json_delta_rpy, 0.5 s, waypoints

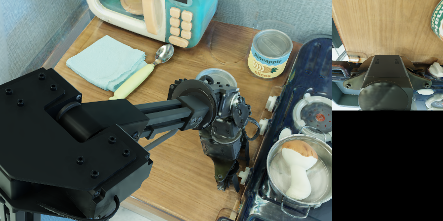R 296 -122 29, -5 -28 -96, 99 8 -7, 38. Camera 33 -148 594, 46 25 -85, 48 -88 0

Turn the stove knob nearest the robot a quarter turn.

{"arm": {"position": {"x": 0.9, "y": -2.1, "z": 0.2}, "rotation": {"roll": -0.8, "pitch": 14.2, "yaw": -0.7}, "grip": 0.76}}
